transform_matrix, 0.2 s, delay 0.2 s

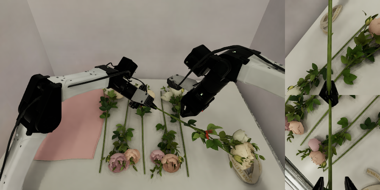R 284 -133 226, 16 30 -94, 72 -69 -10, 31. L 371 -31 160, -20 -84 -51, -65 51 -57, 5. Camera -156 16 691, 75 0 -66, 1 -100 1
right matrix: 0.678 0.717 0.163 0.284 0.659 -0.691 0.298 -0.133 0.326 -0.095 -0.941 0.226; gripper: 0.031
left matrix: -0.734 -0.648 -0.204 0.371 -0.214 0.506 -0.835 -0.031 0.645 -0.569 -0.510 0.160; gripper: 0.005

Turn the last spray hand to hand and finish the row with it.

right matrix: 0.680 0.716 0.155 0.279 0.661 -0.691 0.292 -0.126 0.316 -0.096 -0.944 0.206; gripper: 0.032
left gripper: 0.000
